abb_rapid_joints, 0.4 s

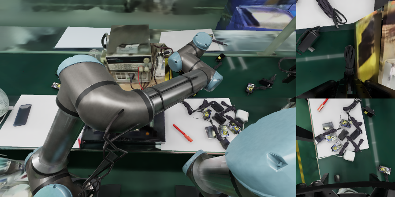R joints 40 -96 98 -92 -90 51, 391 -558 309, 0 0 -100, 98 -17 0, 88. L joints 39 -46 63 -114 -75 -45, 657 -196 111, 27 7 -96, 8 99 10, 9. Camera 73 -3 755, 53 1 -85, 2 -100 0
T_ROB_R: MoveAbsJ [40.3,-95.9,98.2,-92.2,-90.1,50.6], vmax, fine, tool0;
T_ROB_R: g_MoveTo 87.6;
T_ROB_L: MoveAbsJ [38.8,-45.7,62.7,-113.9,-75.2,-45.0], vmax, fine, tool0;
T_ROB_L: g_MoveTo 8.9;

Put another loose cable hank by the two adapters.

T_ROB_L: MoveAbsJ [29.7,-66.6,87.2,-114.5,-74.1,-56.3], vmax, fine, tool0;
T_ROB_L: g_MoveTo 0.0;
